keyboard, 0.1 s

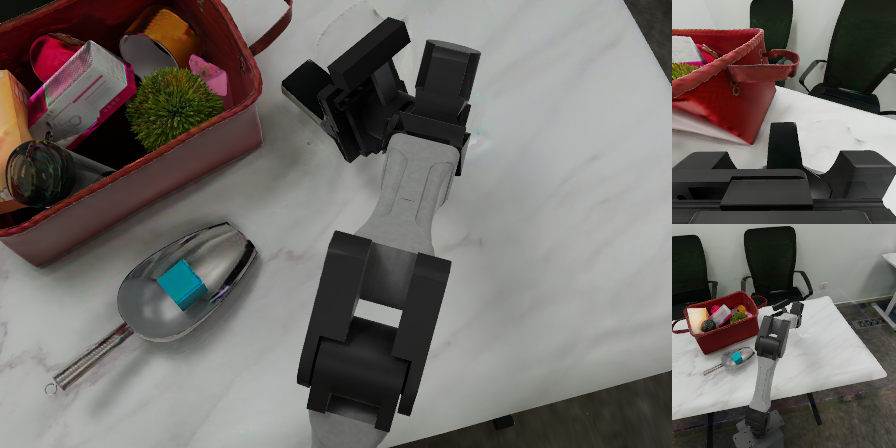R 9 898 510, -62 48 62, 71 2 70, 49. Camera 959, 0 93 38, 100 0 0

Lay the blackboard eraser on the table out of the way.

> d26 r2 s10 e4 x43
